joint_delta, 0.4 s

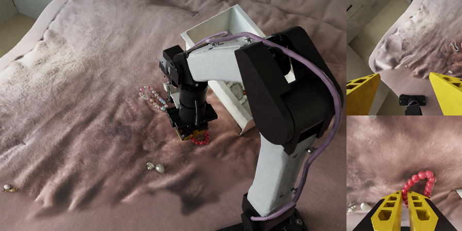R joints 13 99 57 -50 0 7, 271 -167 26, -3 0 -100, 10 -99 0, 9. L joints 12 77 101 -85 5 11, 273 275 321, 49 2 -87, 0 -100 -2, 94. Camera -130 5 706, 56 -18 -81, -29 -96 1

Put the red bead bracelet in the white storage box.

R438454712250514386496
